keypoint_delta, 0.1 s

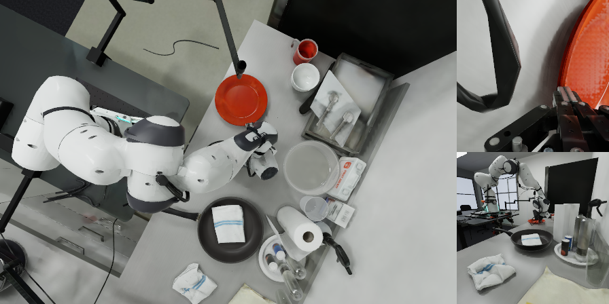R 93 1035 167, -17 75 64, -17 -66 73, 2. Camera 1080, 0 100 4, 100 0 0

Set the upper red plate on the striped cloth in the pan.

R505475490498480522500484513
